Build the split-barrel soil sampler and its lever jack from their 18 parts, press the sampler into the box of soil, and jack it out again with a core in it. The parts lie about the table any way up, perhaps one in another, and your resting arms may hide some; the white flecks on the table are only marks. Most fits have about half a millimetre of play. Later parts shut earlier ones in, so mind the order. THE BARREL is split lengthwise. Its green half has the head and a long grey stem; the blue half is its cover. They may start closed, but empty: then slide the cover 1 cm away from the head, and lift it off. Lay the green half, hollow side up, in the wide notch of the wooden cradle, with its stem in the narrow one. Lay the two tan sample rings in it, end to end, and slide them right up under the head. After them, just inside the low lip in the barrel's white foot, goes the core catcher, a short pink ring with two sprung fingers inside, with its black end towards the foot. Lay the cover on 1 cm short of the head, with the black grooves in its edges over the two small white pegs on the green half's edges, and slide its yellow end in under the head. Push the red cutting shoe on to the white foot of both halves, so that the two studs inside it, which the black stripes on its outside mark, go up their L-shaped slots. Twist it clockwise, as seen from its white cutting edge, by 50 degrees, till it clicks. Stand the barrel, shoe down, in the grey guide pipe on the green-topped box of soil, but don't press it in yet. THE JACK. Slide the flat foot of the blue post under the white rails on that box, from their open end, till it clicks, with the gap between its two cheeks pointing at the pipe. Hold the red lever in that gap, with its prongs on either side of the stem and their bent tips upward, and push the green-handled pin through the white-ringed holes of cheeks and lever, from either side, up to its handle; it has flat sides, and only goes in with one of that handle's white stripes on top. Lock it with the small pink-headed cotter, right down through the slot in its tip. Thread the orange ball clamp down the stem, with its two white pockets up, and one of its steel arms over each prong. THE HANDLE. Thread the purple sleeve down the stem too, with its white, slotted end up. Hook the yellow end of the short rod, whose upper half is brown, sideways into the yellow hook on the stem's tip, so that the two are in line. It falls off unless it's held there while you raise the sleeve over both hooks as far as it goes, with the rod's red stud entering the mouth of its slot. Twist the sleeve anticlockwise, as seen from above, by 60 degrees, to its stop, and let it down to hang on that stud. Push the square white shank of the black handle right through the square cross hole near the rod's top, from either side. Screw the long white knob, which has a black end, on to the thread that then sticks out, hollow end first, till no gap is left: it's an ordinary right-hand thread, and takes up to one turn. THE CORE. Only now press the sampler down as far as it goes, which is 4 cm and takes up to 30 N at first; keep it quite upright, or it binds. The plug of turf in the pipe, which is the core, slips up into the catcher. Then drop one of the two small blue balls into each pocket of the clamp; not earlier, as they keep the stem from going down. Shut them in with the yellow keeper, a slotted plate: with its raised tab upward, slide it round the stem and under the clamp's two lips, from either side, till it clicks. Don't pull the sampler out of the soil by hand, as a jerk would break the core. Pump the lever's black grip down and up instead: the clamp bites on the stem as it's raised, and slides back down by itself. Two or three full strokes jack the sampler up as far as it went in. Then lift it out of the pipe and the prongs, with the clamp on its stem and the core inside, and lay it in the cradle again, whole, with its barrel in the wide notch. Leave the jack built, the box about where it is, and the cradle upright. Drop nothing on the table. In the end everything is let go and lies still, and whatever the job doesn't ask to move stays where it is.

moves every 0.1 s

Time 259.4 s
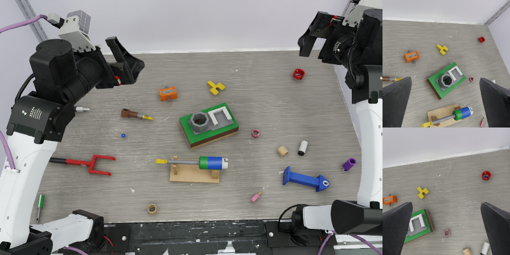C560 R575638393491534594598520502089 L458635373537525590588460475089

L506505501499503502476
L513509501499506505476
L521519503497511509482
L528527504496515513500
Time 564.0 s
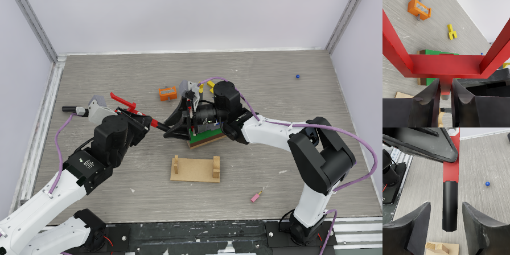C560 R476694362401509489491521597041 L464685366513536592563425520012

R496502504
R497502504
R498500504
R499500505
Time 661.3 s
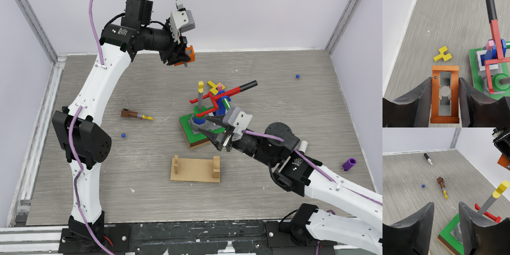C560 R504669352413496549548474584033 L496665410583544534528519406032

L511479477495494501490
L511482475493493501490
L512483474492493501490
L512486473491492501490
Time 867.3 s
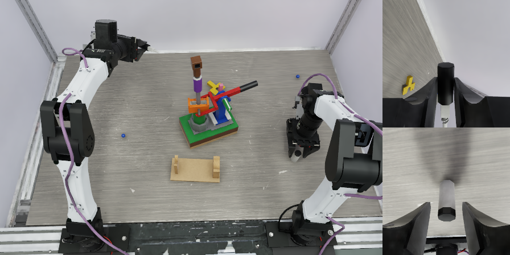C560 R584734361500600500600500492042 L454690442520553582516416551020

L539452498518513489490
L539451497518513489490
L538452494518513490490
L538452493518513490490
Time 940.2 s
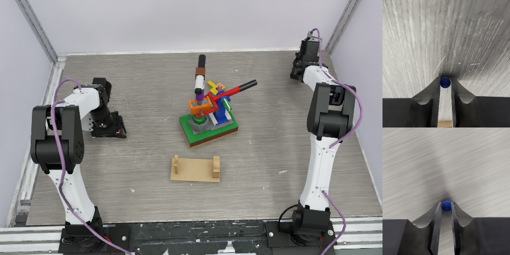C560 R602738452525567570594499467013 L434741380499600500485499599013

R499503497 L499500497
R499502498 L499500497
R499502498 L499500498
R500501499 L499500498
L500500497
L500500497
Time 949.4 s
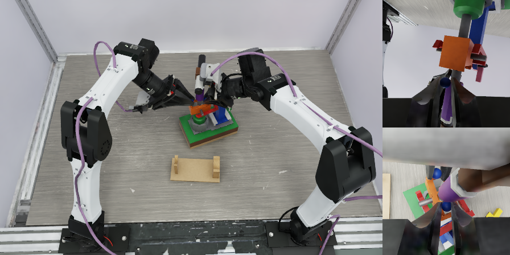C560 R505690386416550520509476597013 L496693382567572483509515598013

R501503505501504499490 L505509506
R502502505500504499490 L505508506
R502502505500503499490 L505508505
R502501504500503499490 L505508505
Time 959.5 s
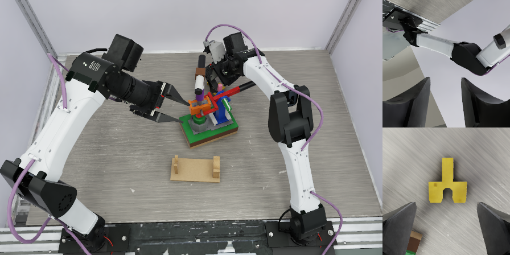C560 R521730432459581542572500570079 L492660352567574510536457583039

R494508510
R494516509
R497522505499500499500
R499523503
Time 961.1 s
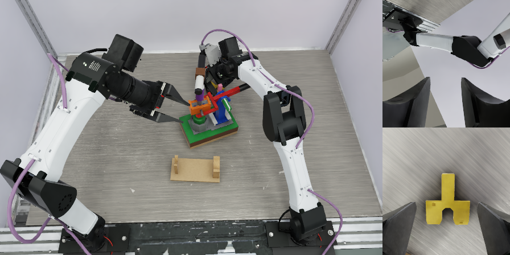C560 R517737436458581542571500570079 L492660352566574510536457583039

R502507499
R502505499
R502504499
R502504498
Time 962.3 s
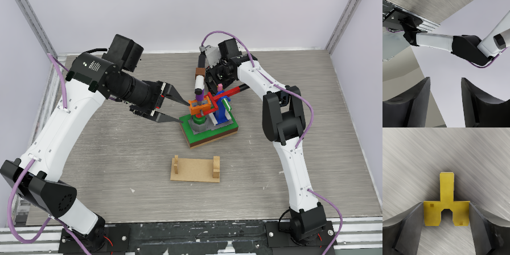C560 R518739435460581542572500570056 L492660352566574510536457583039

R500499500500500500490
R500499500500500500490
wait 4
R501491503501500501490
R501483506502501501490
R501477506
R501472505
R501471501502500503490
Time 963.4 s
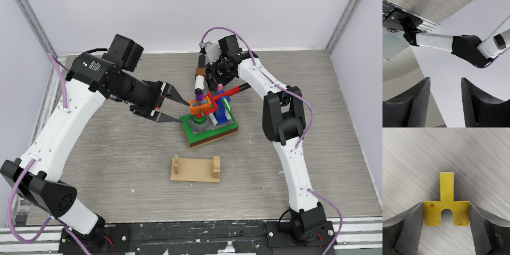C560 R517736436459581543572499569056 L492660352566574510536457583039

R502473496500499503490
R502462494502499506490
R501447494505499509490
R500432495509498512490
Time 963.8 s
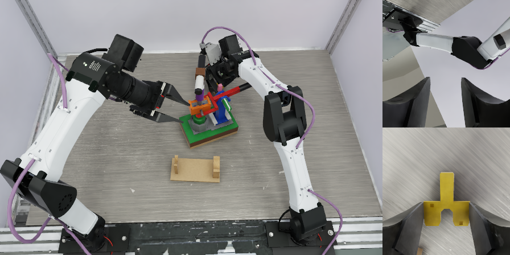C560 R518734433458582540572502570056 L492660352566574510536457583039

R499420496512498514490
R500416499515498515490
R503419499516498516490
R505426496515498515490
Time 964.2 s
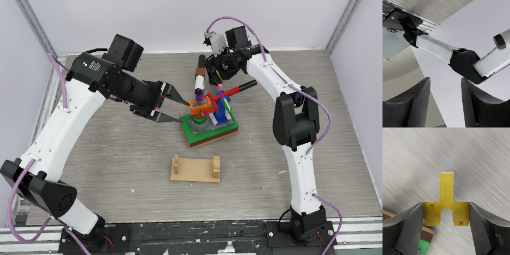C560 R517717430450574546570504571056 L492660352566574510536457583039

R506430494514498515490
R505431492515497515490
R505430489516497515490
R506430486516496515490
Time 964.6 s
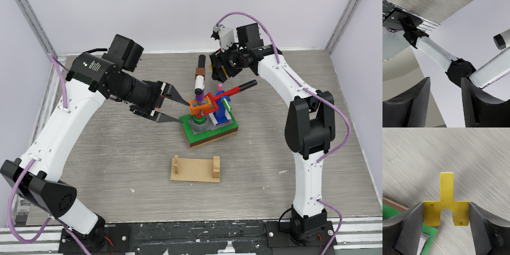C560 R519705426442565550569506572056 L492660352566574510536457583039

R506429485517496515490
R506430483518496515490
R507433480517496514490
R507436477517495513490
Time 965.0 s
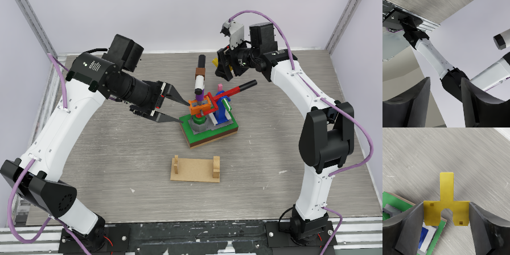C560 R520692419435553554567506574056 L492660352566574510536457583039

R507437476518494513490
R508440473518494513490
R508442470518494513490
R508445468518494512490
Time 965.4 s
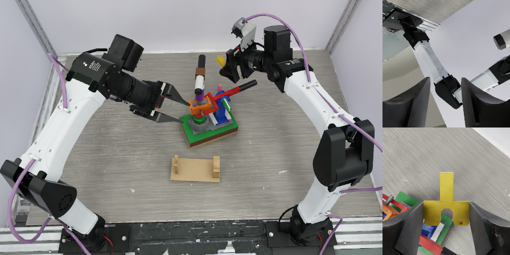C560 R523681411428541556563504577056 L492660352566574510536457583039

R507446466518493512490
R508450465518493511490
R508453463518493511490
R508457461518493510490
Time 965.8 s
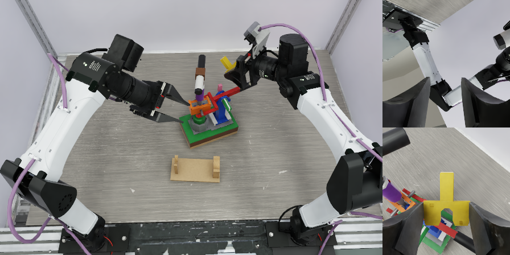C560 R525672401423529557560502580056 L492660352566574510536457583039

R508460459518493509490
R508463458518492508490
R508467457518492508490
R507472456518492507490
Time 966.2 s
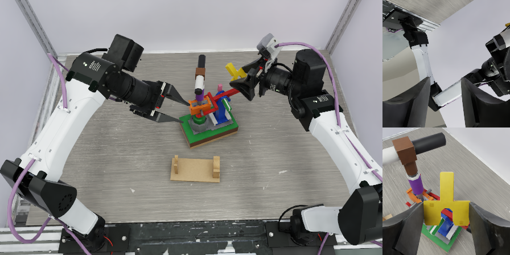C560 R527665387418515555555495584056 L492660352566574510536457583039

R507476455518492507490
R506480454518492506490
R507482454518492506490
R506487455518492505490
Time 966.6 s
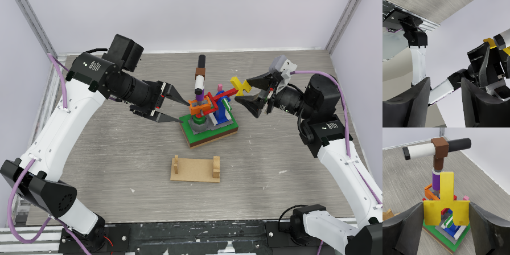C560 R529662373414503550549488586056 L492660352566574510536457583039

R505490455518492504490
R503496456518493504490
R500500457519493503490
R496505463519494503490
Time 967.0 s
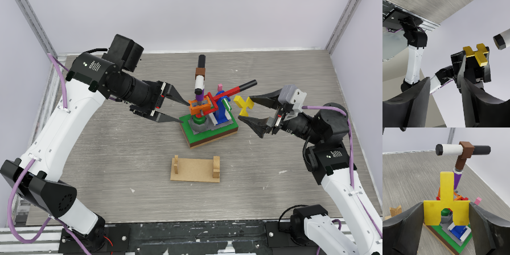C560 R531664359410493544544477587056 L492660352566574510536457583039

R493508468520495503490
R482508477519496503490
R473507484519496503490
R466497496517499503490
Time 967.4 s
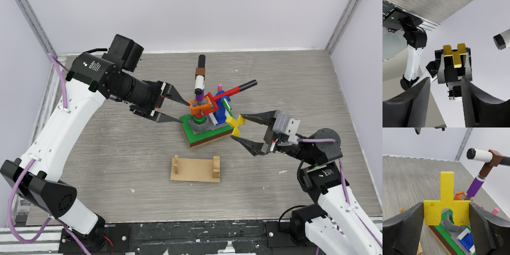C560 R524669349407485532536467587056 L492660352566574510536457583039

R467490507516503503490
R479486514513507503490
R484488515511508502490
R489486513510508502490
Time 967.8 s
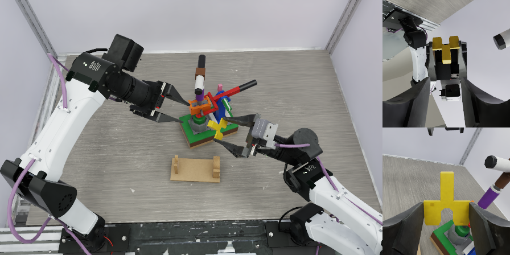C560 R514672350406485530534463587056 L492660352566574510536457583039

R488484509510506502490
R489484506509504502490
R492483508509504502490
R494482508509504503490
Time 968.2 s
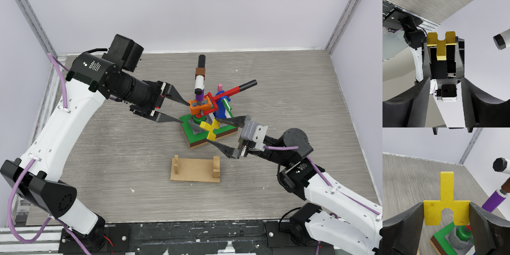C560 R509674350406486530533462586056 L492660352566574510536457583039

R495482508508503503490
R495483507508502503490
R497481506507502503490
R496481505507502504490
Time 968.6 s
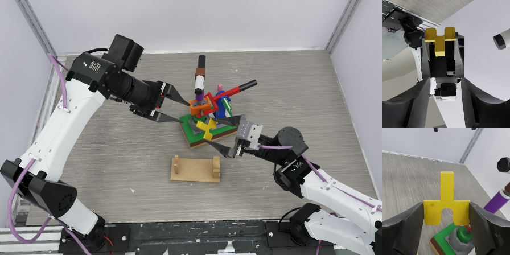C560 R507675351406487530533461586056 L492660352566574510536457583039

R495481505507502504490
R496482505507502503490
R498481505507502503490
R501479505508502504490
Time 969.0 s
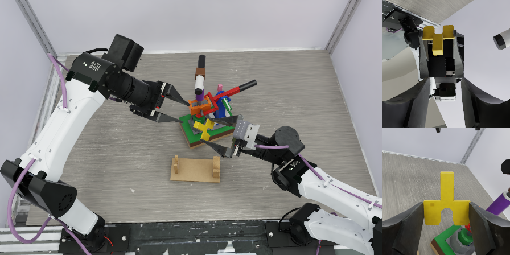C560 R506676351405487530532461586056 L492660352566574510536457583039

R501479504508502504490
R502481504507502504490
R502481504507502503490
R502483503506502503490
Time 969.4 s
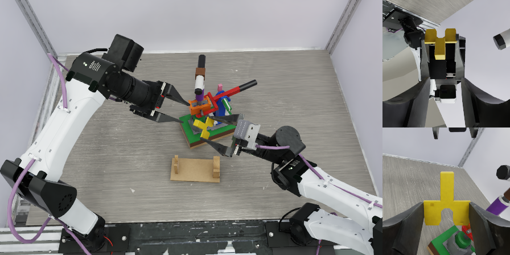C560 R506674351406485530533460585056 L492660352566574510536457583039

R502487503505502502490
R502494502502502501490
R502498501
hold
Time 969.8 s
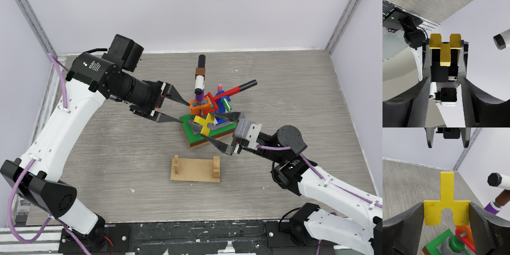C560 R506671352407482531535457583056 L492660352566574510536457583039

hold
hold
R499503500
R499504500
R499504500
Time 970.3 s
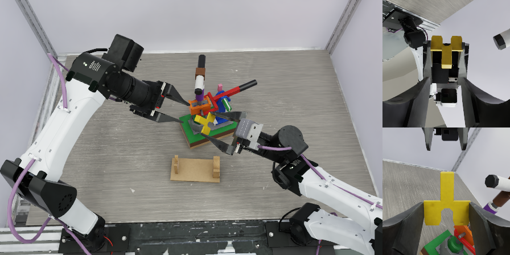C560 R506670352407481531536456582056 L492660352566574510536457583039

R499504500
R499503500
hold
hold
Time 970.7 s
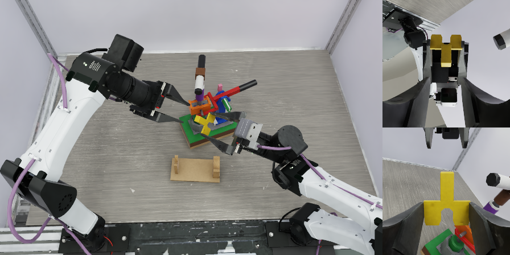C560 R506670352407482531536457583056 L492660352566574510536457583039

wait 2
L504504501
L508507501
L513511501
L516512501
L516511502
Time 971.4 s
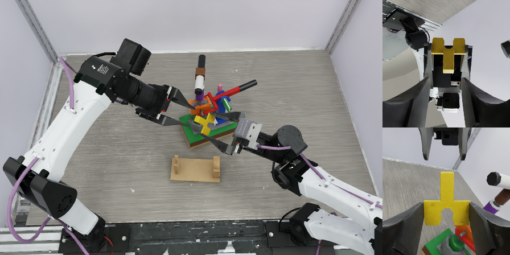C560 R506671352407482531536457583056 L496664351566575508538458583039

L515509504
L511507505
L509505505
L508505504
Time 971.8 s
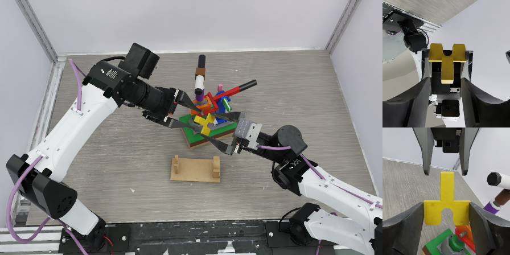C560 R506671352407482531536457583056 L499666352566574508537458583039

L508505503
L507504502
L507504502
L507504502
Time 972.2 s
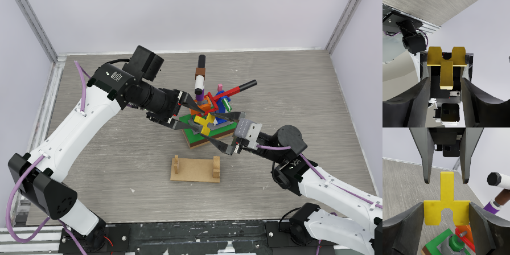C560 R506671352407482531536457583056 L502668352566574509537457582039

L505503502
L503502502
L501501503
L501501502
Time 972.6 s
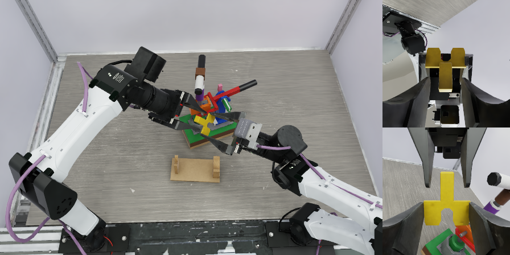C560 R506671352407482531536457583056 L503668352566574509537457582039

hold
hold
hold
hold
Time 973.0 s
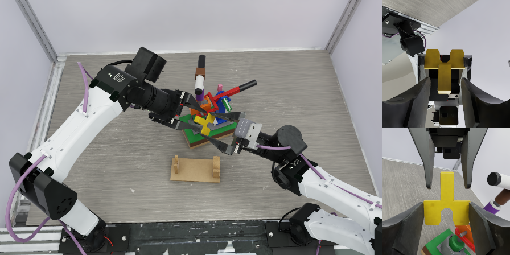C560 R506671352407482531536457583056 L503668352566574510536457583039

L500500500499501500469
L500500500499501500469
L500500500499501500477
L500499500500501500493
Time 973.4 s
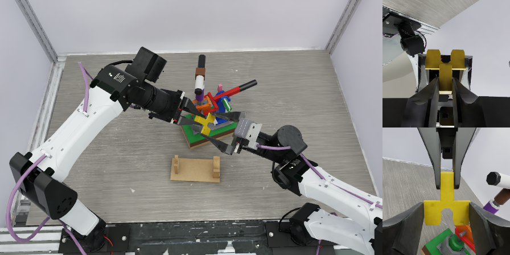C560 R506671352407483531536457583056 L503669352566574510536457583016

L500499500500501500493
L500499500500501500493
hold
hold
hold
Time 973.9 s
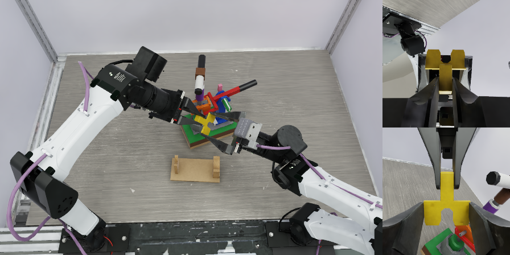C560 R506671353407483532536457583056 L503669353566575509537458583016

hold
hold
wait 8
R500499499501499500522
R500499499501499500522
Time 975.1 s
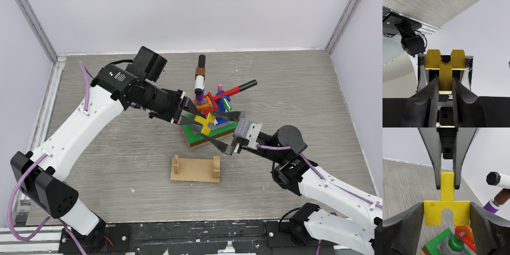C560 R506670352406482531535457583066 L503669352566575509537458583016

R500499500501500500519
R501501502
R501502503
R501502503
R501502503
R501502503
R502501502
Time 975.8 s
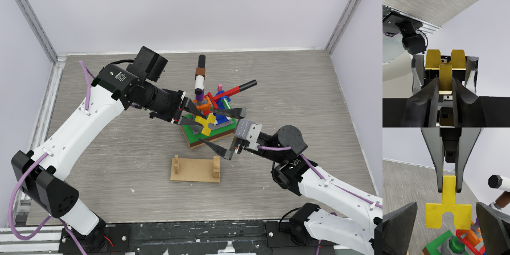C560 R506670352406482530535456583077 L503669352566574508538458582016

R501501502
R501501502
hold
hold
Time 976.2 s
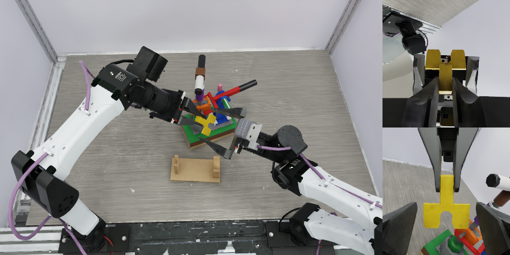C560 R506670352407482531536456583077 L503669352566574508538458582016

hold
hold
hold
hold
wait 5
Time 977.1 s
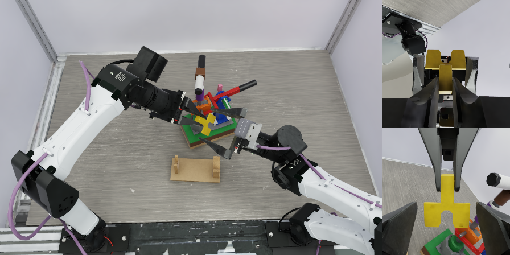C560 R506670352407482531536457583077 L503669352566575509537458583016

hold
R504500497500499500500
R508500495
R514501492 L499501501500499500490
R519503488 L498502503501498501490
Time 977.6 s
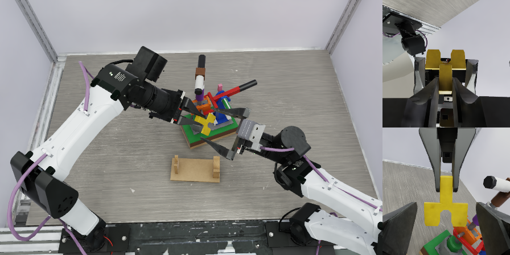C560 R508668351407480531537455582077 L503668352566575509537457582016

R524506496493500500500 L498510504503498506490
R525509504487502499500 L497517504506497511490
R521515514478504499465 L497525504508498516490
R517520519473506500465 L497530502509499520490
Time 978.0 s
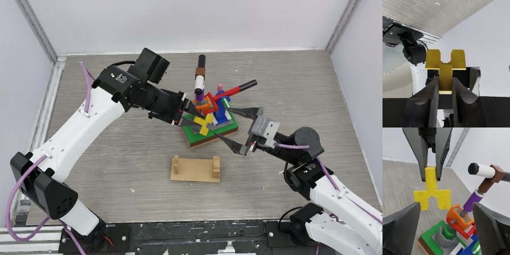C560 R515668353409481536541459582068 L502670353561578514538456582016

R513519520471506501474 L495534502511499523490
R513518522470507502500 L493536504512500525490
R514517523470509503500 L491536506514500526490
R515518524470510504500 L489536507514501527490
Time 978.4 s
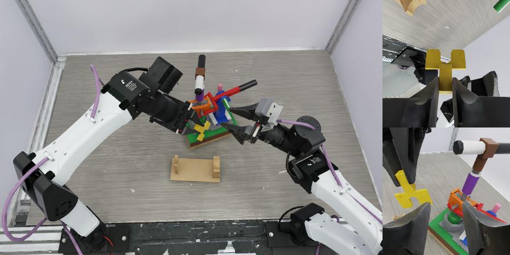C560 R519671360412493547547482586042 L501677351543587524547456577016

R515519523470511505500 L487535508515501528490
R516519523470512505500 L486535509515502528490
R517515522472512506500 L485532510515502529490
R518513522473513507500 L484530510516503529490
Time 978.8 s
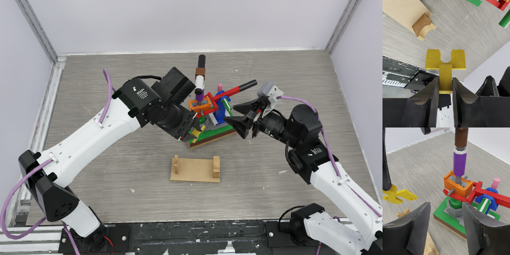C560 R523677367418505557557505582042 L499682351525590535557457570016

R519514521473513507500 L484527510516503529490
R518515520473514507500 L484522510517503528490
R519514519473514508500 L483519511518503528490
R519513518474515508500 L483516511518504529490
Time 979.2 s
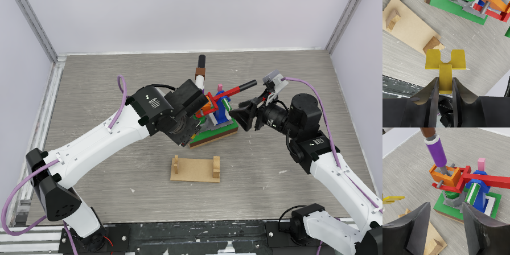C560 R528681373425516564566526570042 L497684352508587548568460562016

R521514517475515509500 L484514512519504529490
R521513517475516509500 L484512513519504529490
R522513516476516509500 L486508514520504528490
R522512515476516509500 L487505514521504528490
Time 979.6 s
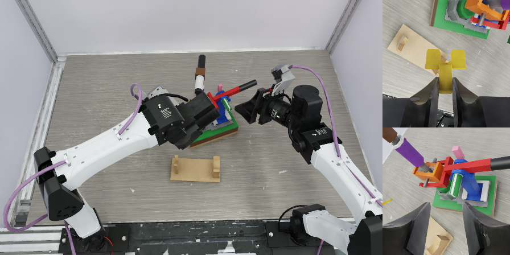C560 R533684378434528569573544552042 L495684353495579561577464552016

R522511514477516510500 L490503514521504528490
R522511513477517510500 L492502514522504529490
R521513510478516509500 L496500515522504529490
R519515507478515509500 L498497516523505528490
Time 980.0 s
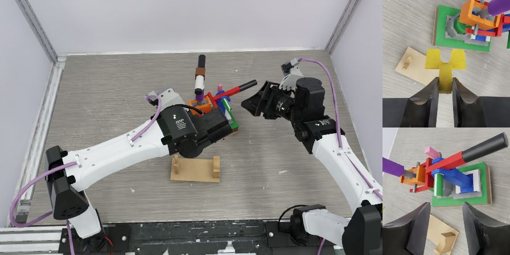C560 R539688381442539572576558530042 L495684354484565574586471543016

R517515504481513508500 L503494516524505527490
R514514503484511507500 L506493516525505526490
R509508502490507505500 L514499518526504526490
R506503502494505504500 L522505520526504525490
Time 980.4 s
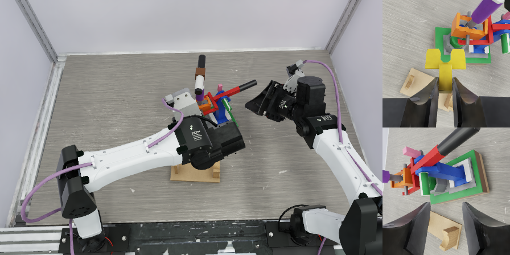C560 R542692382447547570576564514042 L498682357478547586592482533016

R504499502497503503500 L526513521524503524490
R503497503499502502500 L527517521521502521490
R503496504 L523517519518502519490
R503496504 L515513514514501515490
